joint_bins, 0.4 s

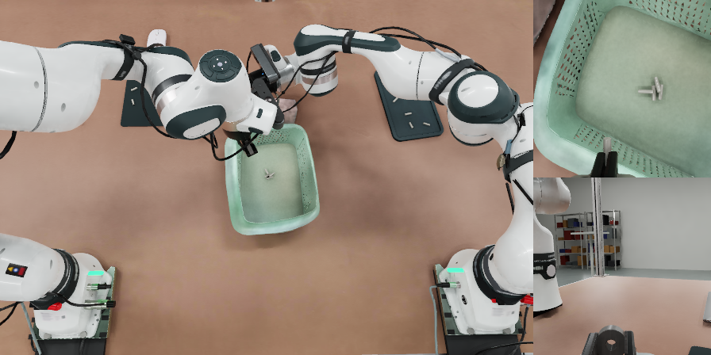R joints 3 87 63 -69 34 129 -121, 462 158 146, -43 90 0, 90 43 -1, 22. L joints -13 10 -43 -130 13 141 -1, 319 74 165, 5 -7 -100, -90 -44 -1, 5. Camera -94 18 1035, 35 0 -94, -1 -100 -1

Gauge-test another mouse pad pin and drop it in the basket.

127 128 128 126 129 128 128 0 98 170 150 145 163 137 88 0
